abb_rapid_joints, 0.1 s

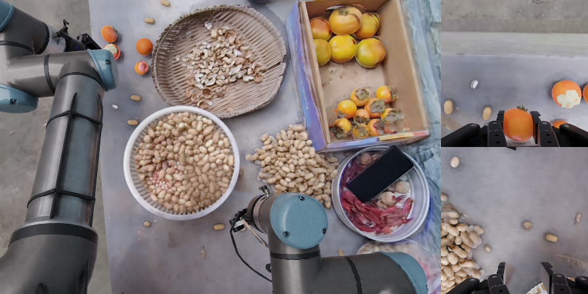R joints 86 -115 137 -111 -87 -21, 290 -80 140, -1 6 -100, -30 95 6, 47. L joints 90 -54 83 -119 -114 91, 690 237 80, 0 -41 -91, 100 -1 0, 35. Camera 354 39 884, 13 -9 -99, -13 -99 7
T_ROB_R: MoveAbsJ [86.3,-114.9,137.1,-111.5,-86.6,-21.0], vmax, fine, tool0;
T_ROB_R: g_MoveTo 47.0;
T_ROB_L: MoveAbsJ [90.4,-54.0,83.3,-118.8,-114.3,90.8], vmax, fine, tool0;
T_ROB_L: g_MoveTo 35.2;

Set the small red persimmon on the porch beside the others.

T_ROB_R: MoveAbsJ [91.7,-118.2,148.4,-120.2,-90.3,-17.2], vmax, fine, tool0;
T_ROB_R: g_MoveTo 46.8;
T_ROB_L: MoveAbsJ [90.5,-50.6,85.4,-123.9,-114.1,91.0], vmax, fine, tool0;
T_ROB_L: g_MoveTo 0.0;
